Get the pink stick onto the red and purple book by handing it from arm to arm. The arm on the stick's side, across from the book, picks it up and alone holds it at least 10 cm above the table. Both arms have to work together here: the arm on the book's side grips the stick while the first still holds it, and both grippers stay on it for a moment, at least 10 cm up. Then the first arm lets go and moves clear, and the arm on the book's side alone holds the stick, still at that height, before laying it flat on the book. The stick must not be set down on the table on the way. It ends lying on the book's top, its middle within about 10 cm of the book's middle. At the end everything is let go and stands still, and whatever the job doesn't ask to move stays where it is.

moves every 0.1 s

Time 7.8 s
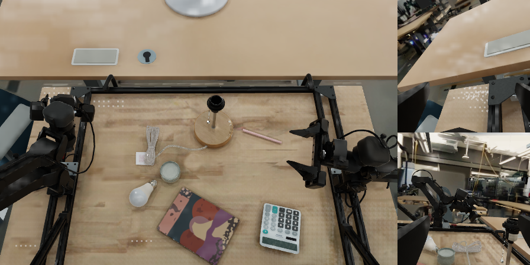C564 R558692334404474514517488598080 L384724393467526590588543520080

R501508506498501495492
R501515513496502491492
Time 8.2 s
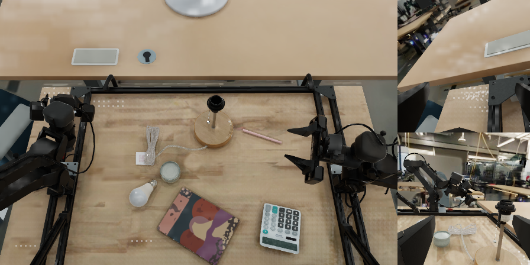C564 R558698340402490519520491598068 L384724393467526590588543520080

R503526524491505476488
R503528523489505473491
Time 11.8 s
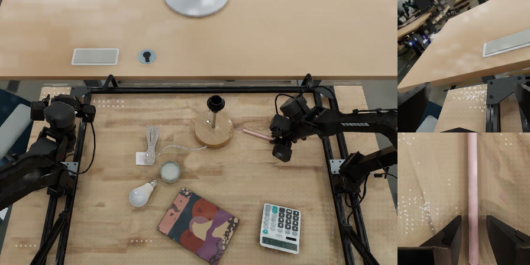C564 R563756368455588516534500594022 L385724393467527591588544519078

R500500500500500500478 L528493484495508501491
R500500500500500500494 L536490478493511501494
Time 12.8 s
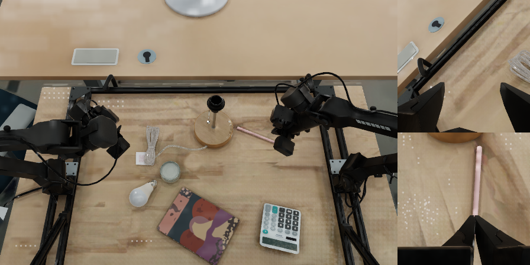C564 R558734364455588515531500595000 L436711362527566570567540437050

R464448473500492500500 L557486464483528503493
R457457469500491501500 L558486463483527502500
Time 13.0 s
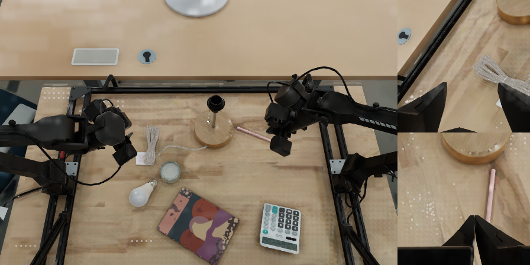C564 R553726361454588513527500596000 L445709357535573559556534425047

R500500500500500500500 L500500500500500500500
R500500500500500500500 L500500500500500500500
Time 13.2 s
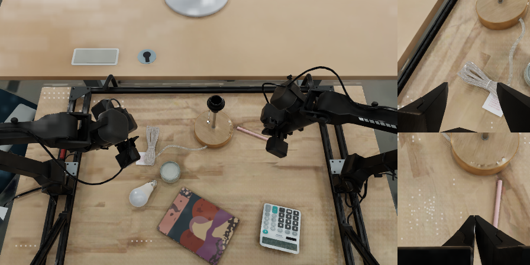C564 R549722358452587512525500597000 L451707354541576551549530418045

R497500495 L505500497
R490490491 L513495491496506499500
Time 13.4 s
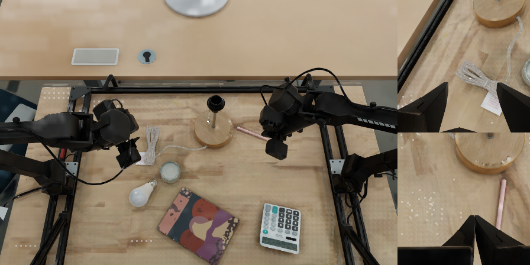C564 R548722356454588511524500597000 L451708353540577550548530417045

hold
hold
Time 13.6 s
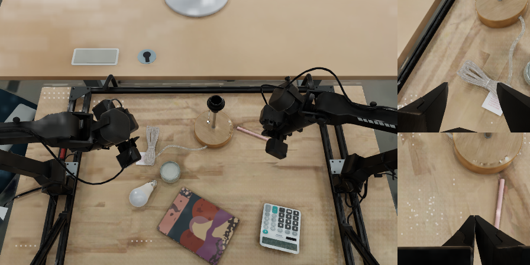C564 R549722357454588511524500597000 L451708354539577551548530418045

hold
hold
R508507508500503500525
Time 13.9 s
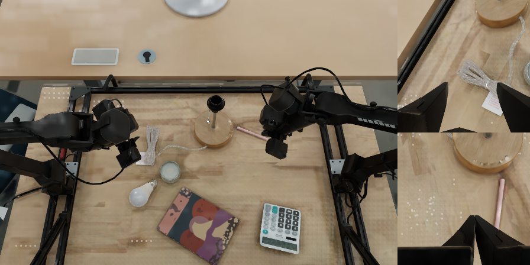C564 R549723357454588512525500597003 L451708354539577551548530418045

R515512515500506500525
R523521523500511500538
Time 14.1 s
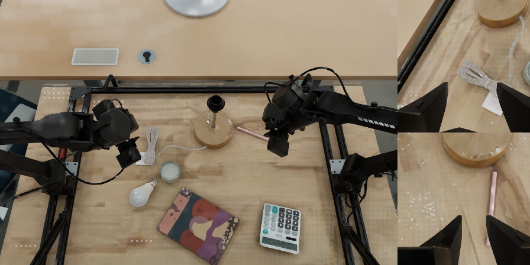C564 R552725360455588513528500596021 L451708354539577551548530418045

R527525526500514501523
R522525520500511501513
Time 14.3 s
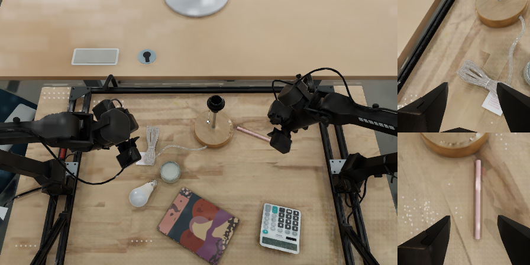C564 R557730365456588518537500593042 L451708354539577551548530418045

R514521514500506501500
R506512505
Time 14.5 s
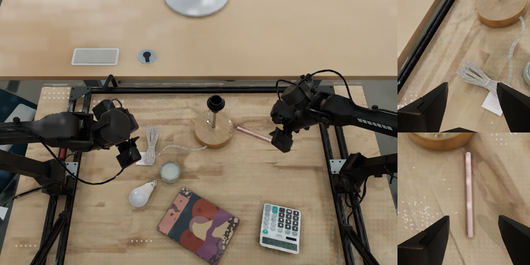C564 R560735368456588520542500591044 L451708354539577551548530418045

R502504501
hold
